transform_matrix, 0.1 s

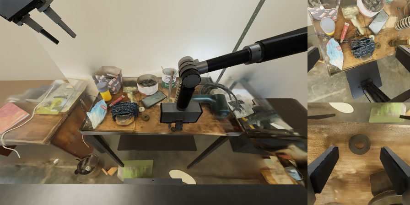R 405 -107 34, 7 -1 -100, -1 100 -1, 43. L 523 290 390, 29 -35 -89, -24 -93 29, 82. Base. Head 0 48. Camera 144 -2 496, 67 0 -74, 0 -100 0
right matrix: -0.998 -0.005 0.068 0.405 -0.006 1.000 -0.006 -0.107 -0.068 -0.007 -0.998 0.034; gripper: 0.043
left matrix: 0.925 -0.244 0.292 0.523 -0.134 -0.927 -0.351 0.290 0.356 0.285 -0.890 0.390; gripper: 0.082
base: 0.000 0.000 0.000
head: 0.000 0.837

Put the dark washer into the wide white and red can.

right matrix: -0.998 -0.005 0.068 0.406 -0.006 1.000 -0.006 -0.106 -0.068 -0.006 -0.998 0.024; gripper: 0.042
left matrix: 0.925 -0.243 0.293 0.523 -0.132 -0.927 -0.352 0.290 0.357 0.286 -0.889 0.390
